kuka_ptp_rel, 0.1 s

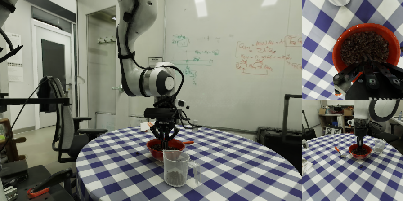R joints -13 31 11 -125 -16 156 -11, 559 0 44, 2 -1 -100, -40 91 -2, 6. Camera 30 -375 298, 76 65 -9, 65 -76 2

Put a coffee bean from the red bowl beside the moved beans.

PTP_REL {A1 0.00, A2 0.04, A3 -0.02, A4 -0.02, A5 -0.02, A6 0.13, A7 -0.01}
GRIP(0.4)
